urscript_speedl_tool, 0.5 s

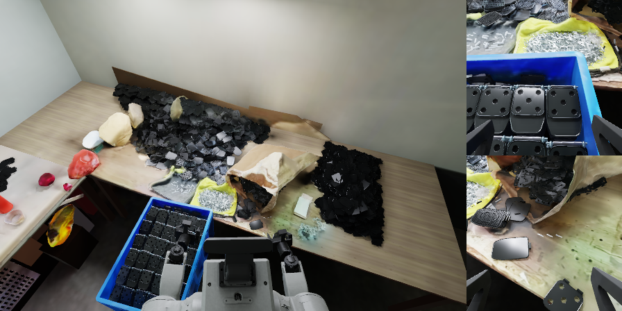R 273 1251 508, -17 42 89, 98 -1 19, 89. L -200 1222 526, 16 49 86, 98 3 -20, 86. Camera 1389, 2 76 65, 100 -3 0

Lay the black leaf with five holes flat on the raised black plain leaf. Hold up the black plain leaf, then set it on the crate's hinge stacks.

speedl(in_tool([-0.038, 0.034, 0.011, 0.44, -0.12, -0.21]), a=5) # right
rq_move(3) # right
speedl(in_tool([0.093, 0.042, 0.042, -0.52, -0.33, 0.36]), a=5) # left
rq_move(39) # left
